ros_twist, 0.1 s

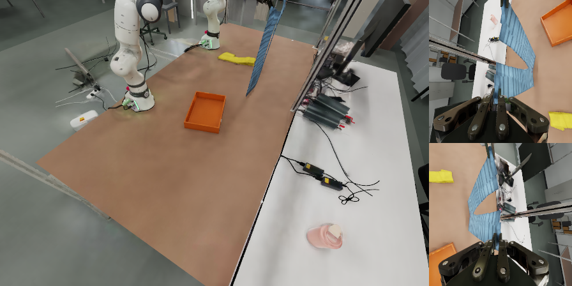R 633 -75 596, 58 23 -78, 81 -5 59, 11. L 631 176 591, 58 -22 -78, -81 -10 -58, 12. Camera 873 -1142 877, -24 53 -81, 88 48 5

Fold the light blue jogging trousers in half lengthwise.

right_twist: {linear: {x: -0.073, y: -0.005, z: -0.113}, angular: {x: 0.00, y: 0.00, z: 0.00}}
right_gripper: {position: 0.000}
left_twist: {linear: {x: -0.078, y: -0.002, z: -0.116}, angular: {x: 0.00, y: 0.00, z: 0.00}}
left_gripper: {position: 0.000}
